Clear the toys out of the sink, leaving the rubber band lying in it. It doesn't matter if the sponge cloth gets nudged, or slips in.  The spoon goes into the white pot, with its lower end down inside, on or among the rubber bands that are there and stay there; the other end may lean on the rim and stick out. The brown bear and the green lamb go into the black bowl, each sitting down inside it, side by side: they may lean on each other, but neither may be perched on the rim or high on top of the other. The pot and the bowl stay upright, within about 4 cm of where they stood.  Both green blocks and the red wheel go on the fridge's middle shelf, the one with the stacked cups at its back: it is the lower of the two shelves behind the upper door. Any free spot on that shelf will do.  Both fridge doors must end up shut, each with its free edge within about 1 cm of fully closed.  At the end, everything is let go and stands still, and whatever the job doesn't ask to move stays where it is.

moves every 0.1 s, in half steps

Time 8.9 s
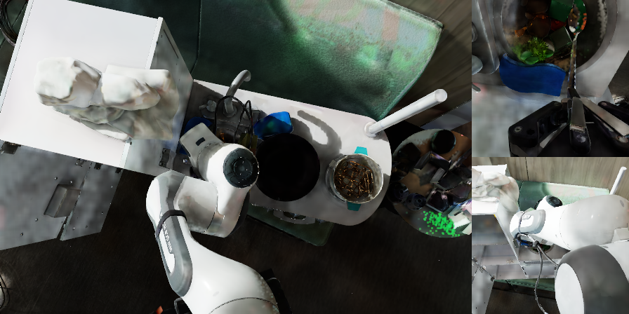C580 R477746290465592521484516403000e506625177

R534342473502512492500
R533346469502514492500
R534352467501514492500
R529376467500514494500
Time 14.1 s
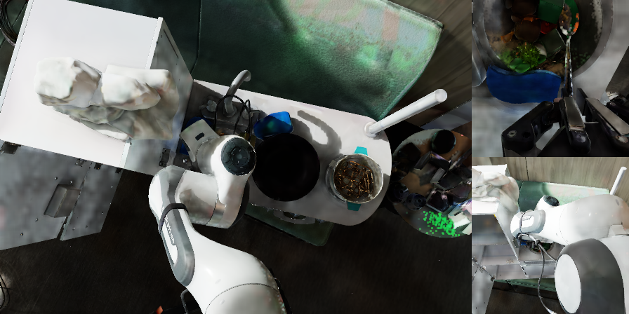C580 R475754289465593513482506402018e508629183

R502496501
R501494498
R501496496
R499496496
R500496494
R500496494
R500496494
R500496494
R500496494
R495504496500500500509
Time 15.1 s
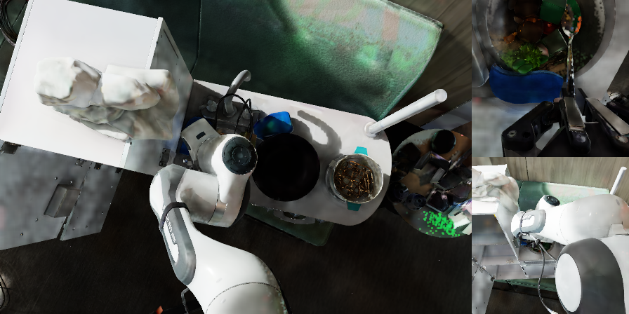C580 R475754290465593513481507402018e509629183

R490510497500500500509
R486518498500500500507
R485524501
R486528504
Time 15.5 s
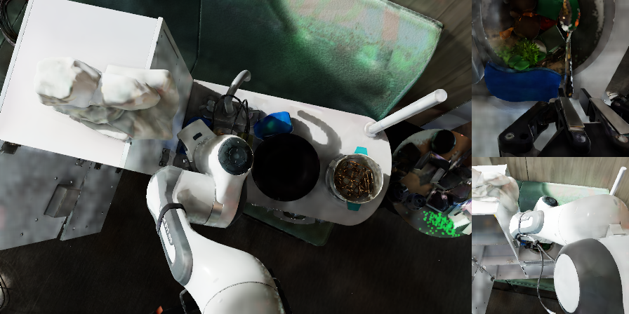C580 R473754289465593512482506402028e508629183

R492532506
R494532505
R497530503
R496530501
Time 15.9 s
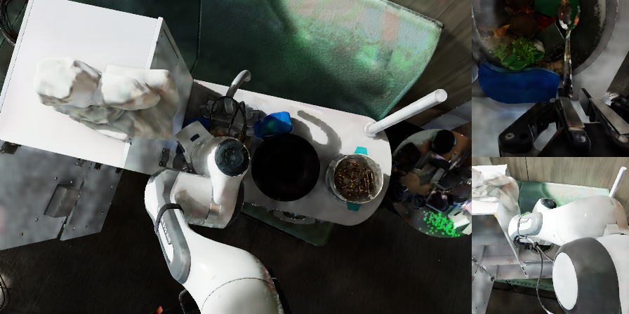C580 R472756289465593512482506402028e508630184

R496528499
R496524499
R497520501
R501518504
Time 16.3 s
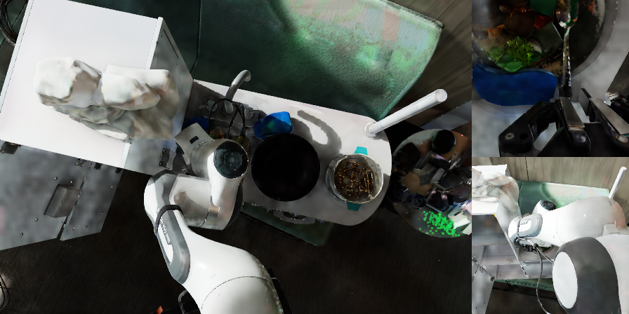C580 R472758288465593512482506402028e508631185

R501516504
R501516504500500500473
R501514504499500502473
R499510504499500502475
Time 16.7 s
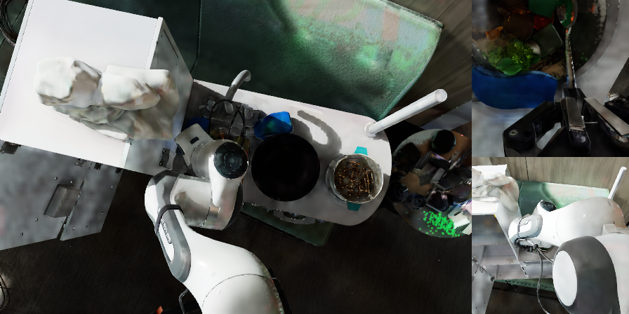C580 R472760288465593513482506402014e508631185

R500504506499500502486
R499502504499500502487
R499502504499500502487
R499502502500500500487
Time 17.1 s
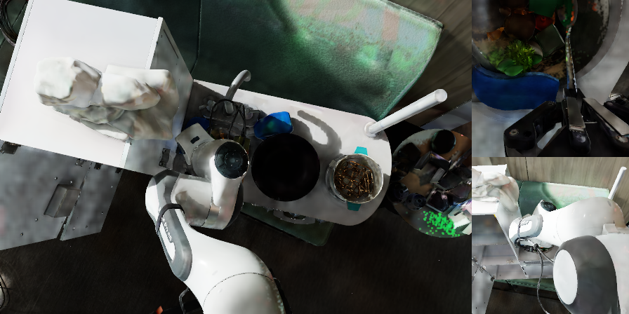C580 R472760289465593513482507402013e509631186

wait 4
R501470498
R503436497
R514392496501502498490
R525352489503504497490
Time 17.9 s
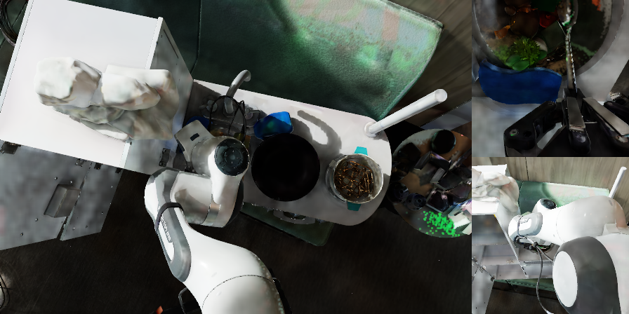C580 R472755290465593514481507402013e508630184

R535326482504506495490
R529362474504504495490
R531364468504504493490
R531366464504504493490
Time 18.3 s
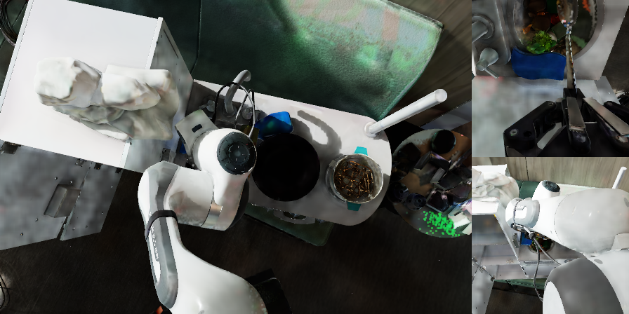C580 R476735291467593518478511403013e502622173

R536356461505506491490
R534364460505504491490
R529376463504502493490
R515416467
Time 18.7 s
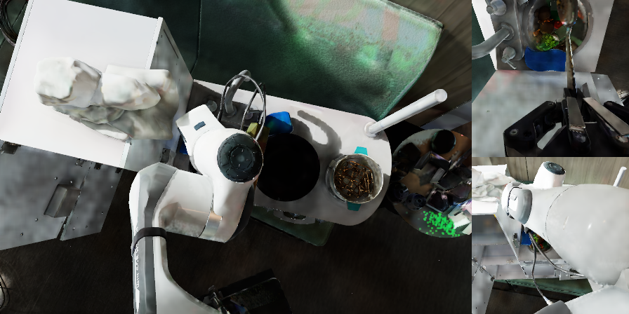C580 R481717289472594521474514404013e495617163

R507452473
R503478476
R500490479
R500492479
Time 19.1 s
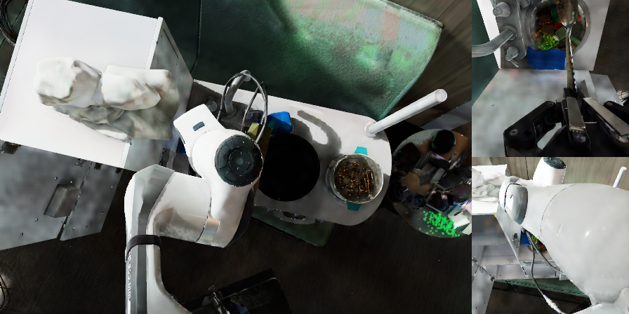C580 R482714288473594522474515405013e493616161

R500492481
R501492484
R500492485
R499494489
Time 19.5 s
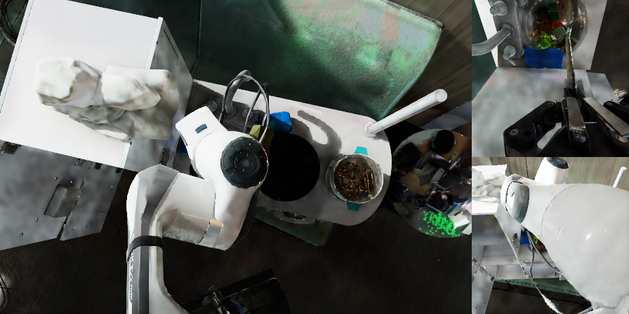C580 R482713287471593521476514404013e492615160

R498496493
hold
hold
hold
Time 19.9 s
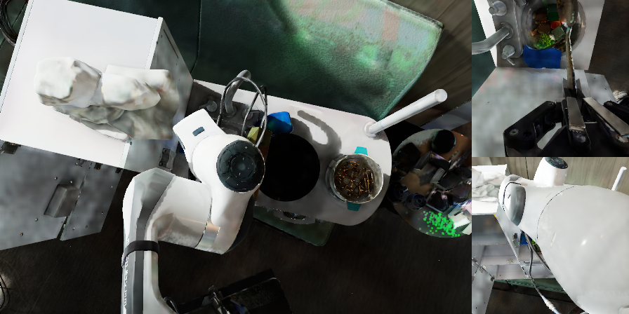C580 R482712286472594521476514404013e491615158

R501502503
R501502504
R501502504
R499502504
R499502504
R499502504
R499502504
R527502507501508498490
R558504510501516496490
R584506512501522496490
R601508513502528494490
R605510514502530492490
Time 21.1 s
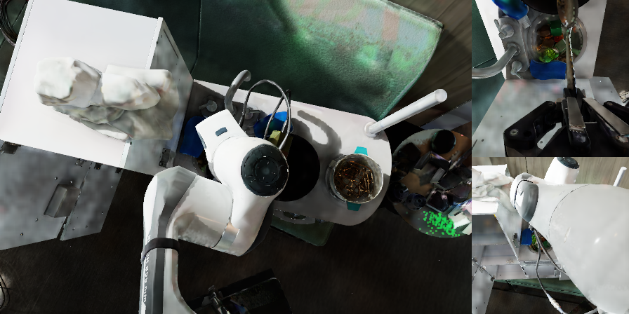C580 R493712286474594524468515407012e492615158

R582510513501526492490
R580510513501526492490
R582508513501528492490
R593508517501530490490
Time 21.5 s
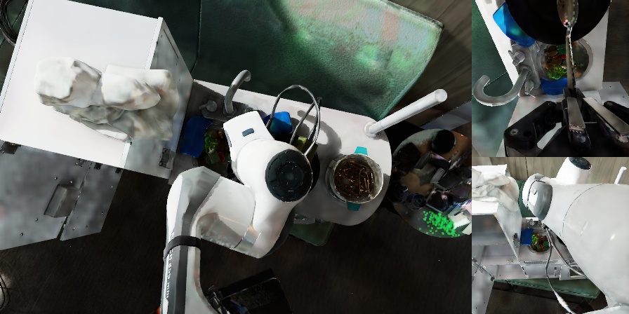C580 R505713287480594527458516411012e494615159

R579506515501526492490
R581508517502526492490
R584506520502526492490
R594504522502530492490
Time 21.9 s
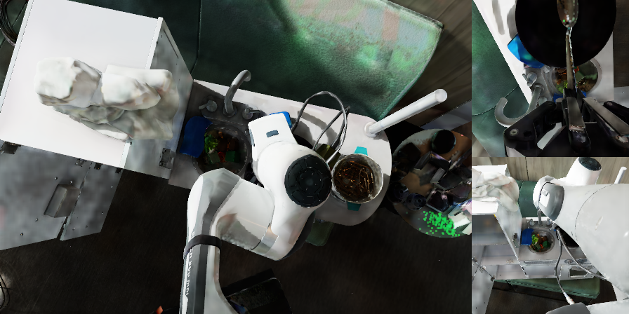C580 R518714287486595529448518416012e497615159

R579504521502524494490
R581504522502526494490
R586504525502526494490
R596504527502530492490
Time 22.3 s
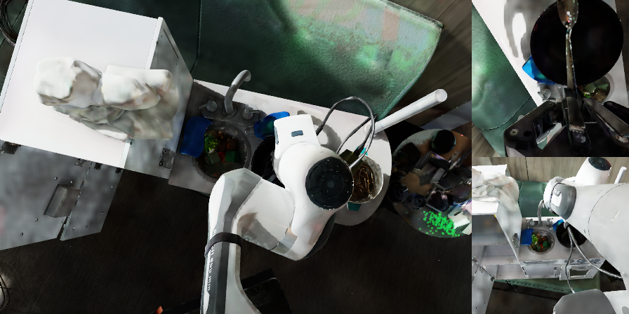C580 R530715288492595530439519423012e500616161

R580504526502524494490
R583506524502526494490
R586506525502526492490
R596506527502530492490
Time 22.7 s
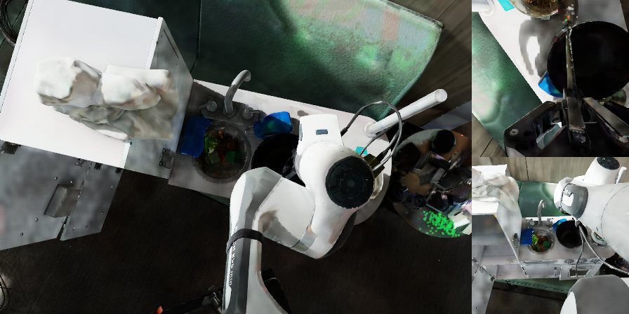C580 R542716289498595531431521430012e504618163

R580504526502524492490
R580516526504526495490
R582528526504528493490
R586536525502530492490
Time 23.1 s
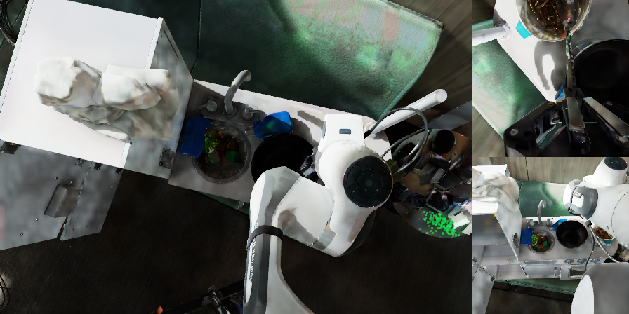C580 R554718290504595532424523439012e508619165

R570534524502526492490
R553540525504522495490
R538542527504520495490
R530544524504518495490
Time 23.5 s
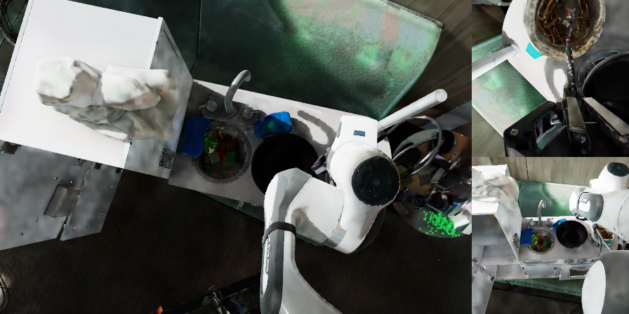C580 R562724290508595531419525447012e513622168

R524540522502516494490
R521534521502514494490
R517522520502510494490
R513518519504508495490
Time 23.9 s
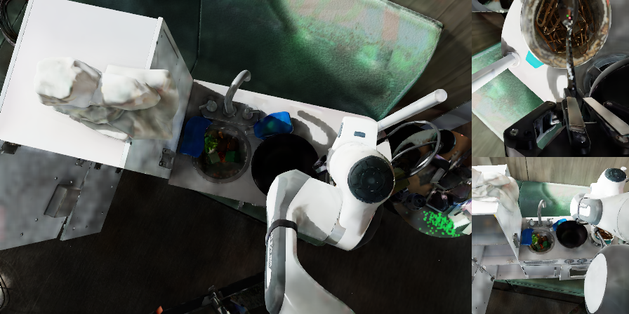C580 R564728291511595531416525451012e515624170

R509516518504506495490
R507520517504506495490
R505522516501504496490
R504524514501504496490
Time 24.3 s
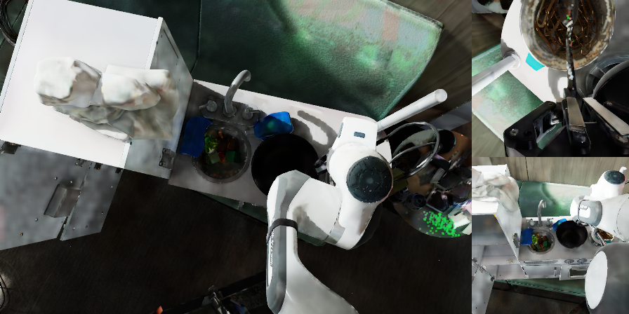C580 R565731291511594531416525452012e515624171

R504520514501504496490
R506514514504504495490
R504508514504504495490
R504506514502504494490
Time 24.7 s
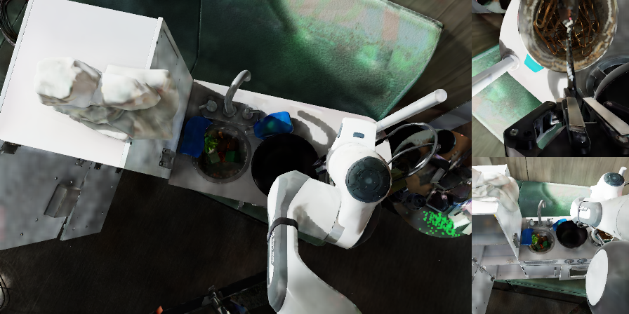C580 R565732291511594531416526453012e516625172

R503504511
R503504511501504496524
R501504511503502499524
R501504509503502499523
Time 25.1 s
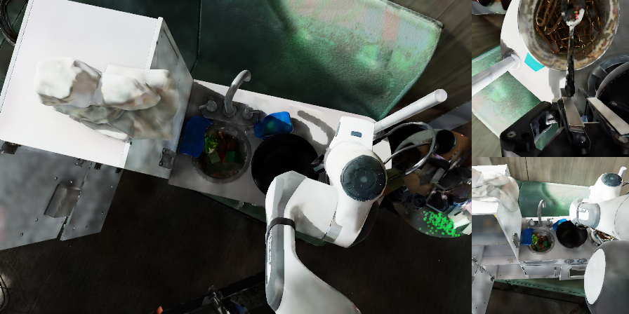C580 R565732292513594531416527454027e516625172

R505502506501502498514
R503502503500500500505
hold
hold
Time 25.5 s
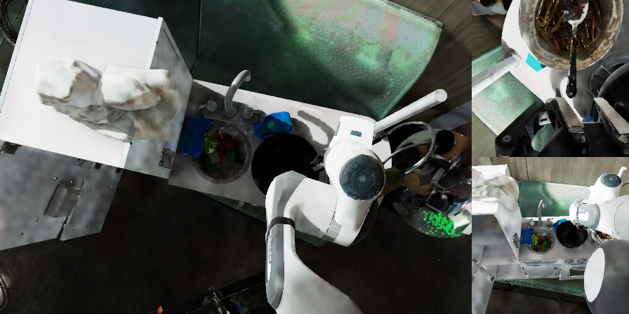C580 R566733293514594532415528454036e516626173

hold
hold
hold
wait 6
R492470493
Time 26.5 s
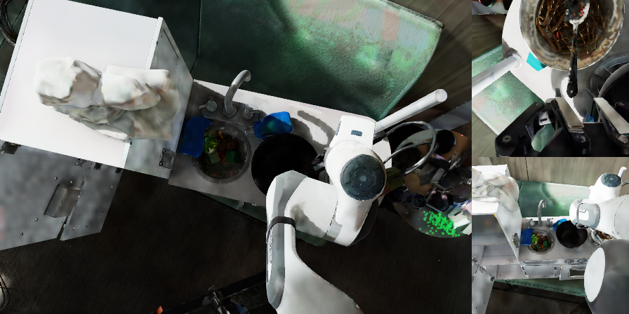C580 R566733293513594532415528454036e516625173

R483440488
R457430484498496499500
R431426478498494499500
R418438474496492499500
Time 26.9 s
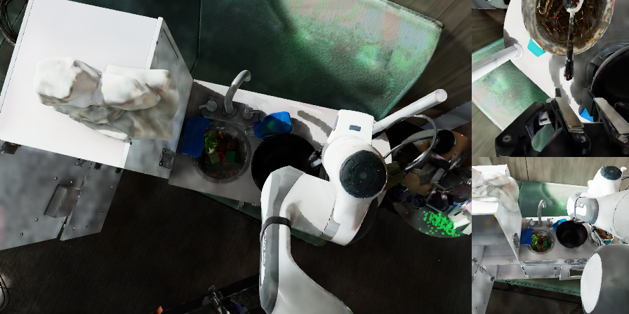C580 R562726294512594533416527453036e514624171

R407464468496490499500
R402486465495488496500
R398502465497488497500
R395508467497488497500
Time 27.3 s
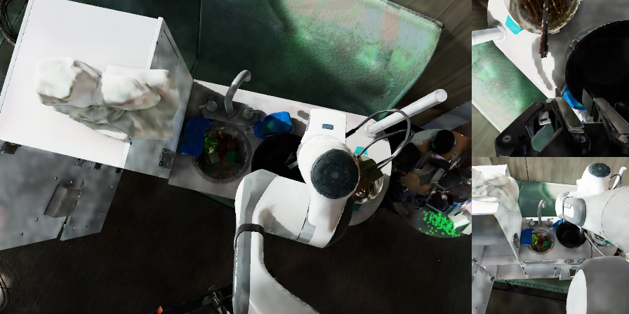C580 R548722294509594532419526448036e508620168

R396506469499488497500
R400502472499488496500
R403504475501488496500
R404506478501488496500
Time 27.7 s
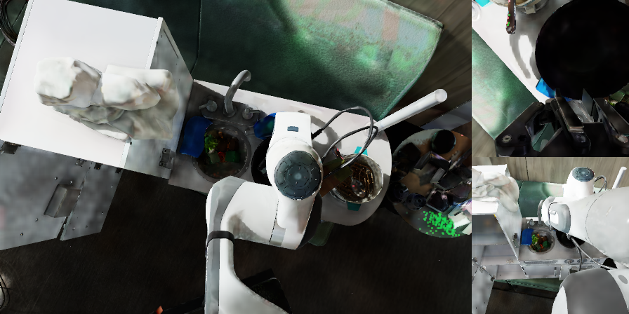C580 R531724292506595531424525440036e503619166

R405510480503490497500
R406516485503490497500
R409524490503490497500
R410528492503492497500
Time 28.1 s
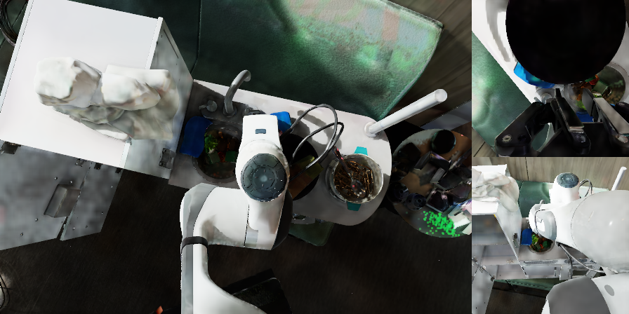C580 R516728292503595531429524434036e500618166

R416536500503492497510
R420544506503492497510
R422552513503492497508
R425558518503492499506
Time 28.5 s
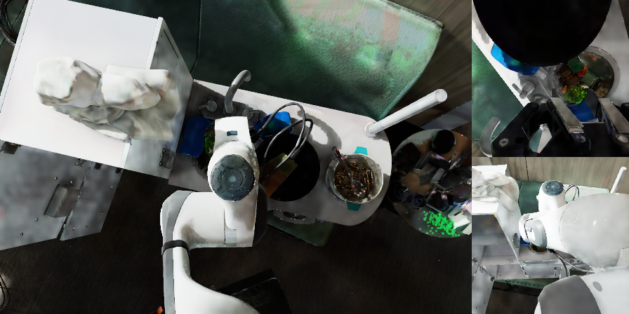C580 R504733293502595531434524429047e499619168

R431558520503492499506
R441552521503494499500
R453540523503496499500
R468528521
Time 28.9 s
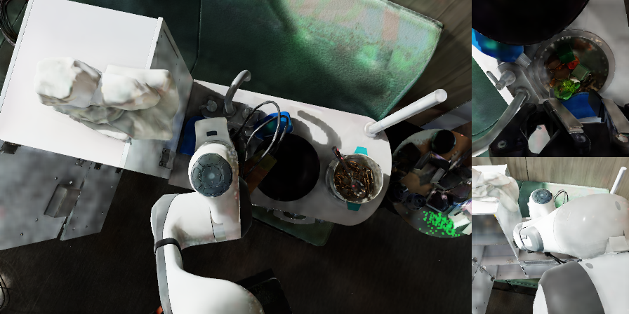C580 R494741294500595530438523425053e500622174

R474520521504498499500
R479516519
R482516515
R483514514503500497500
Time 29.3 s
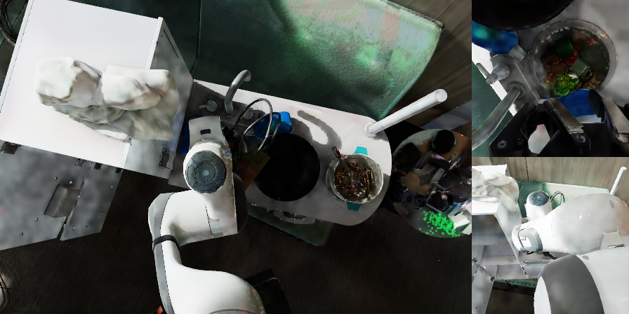C580 R491744296499595530440523424053e501623176

R483514514
R485512514
R485512514
R488510511504502499500
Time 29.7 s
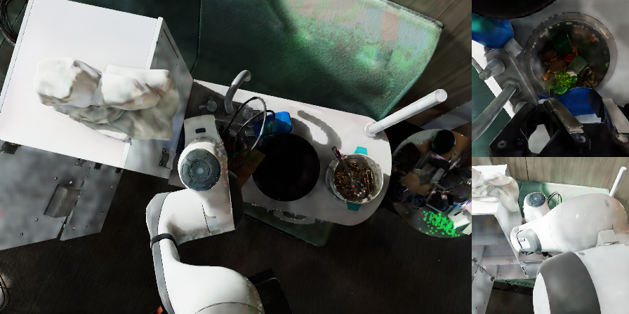C580 R488745296498595530441523423053e501624178

R493506510
R497504510
R499502508
R500500506
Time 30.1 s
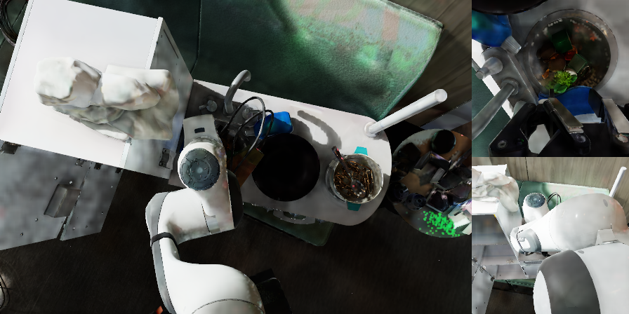C580 R488746297498595530441523423053e501625179

R500500506
R499500504
hold
hold
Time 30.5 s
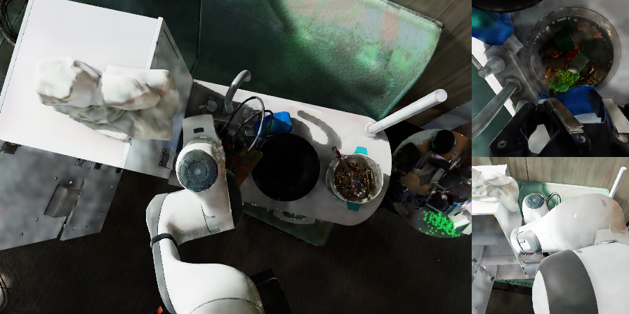C580 R488746298499595532440525424053e501625179

hold
hold
hold
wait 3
R500524506
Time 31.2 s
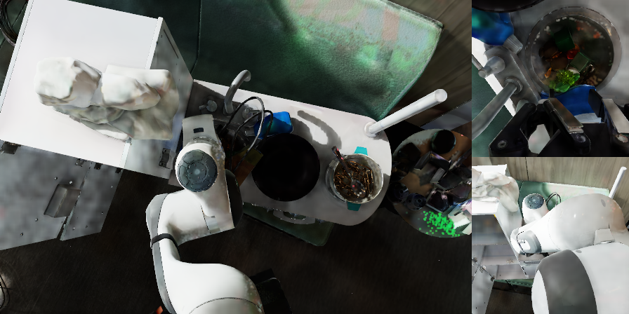C580 R488746298499595532440525424053e501625180

R500548513
R497576522500500500505
R495594530500500500505
R495572530
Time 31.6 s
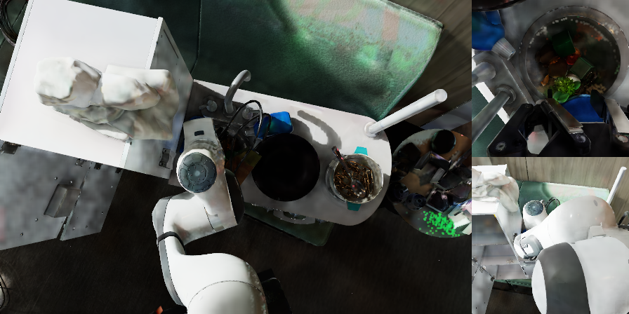C580 R488755299500595532440526424058e501629184

R497558530
R499542531
R501536530
R501536530
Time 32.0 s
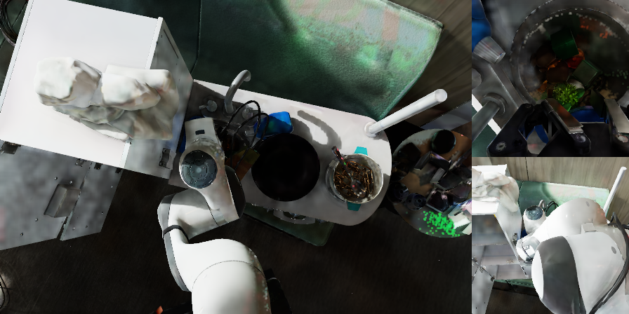C580 R487763301500595532440525424058e502633190

R501528523
R500516519
R501508517
R502500513
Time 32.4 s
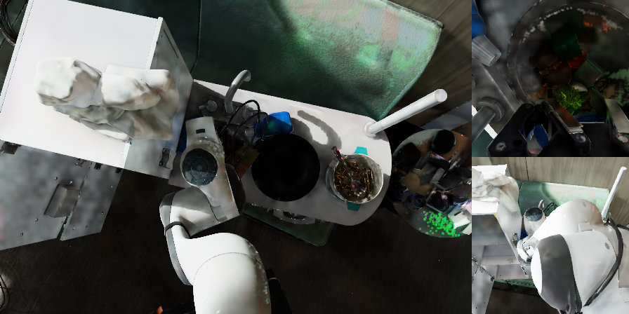C580 R487766302500595532440525424058e502635192

R501500511
R501500511
R501502509500500500460
R500502506498500499460
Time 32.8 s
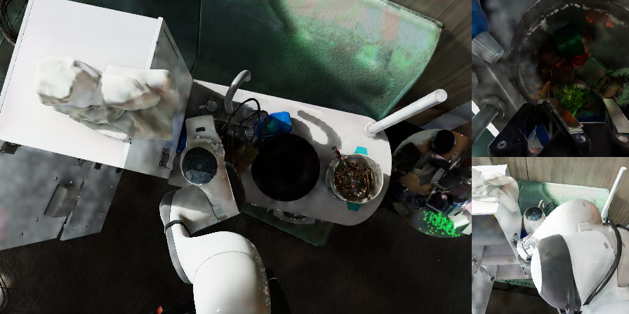C580 R487765304500595532440526424050e502636193

R501502503498500499460
R502500501498500499460
R501500498498500499460
R501500498498500499460
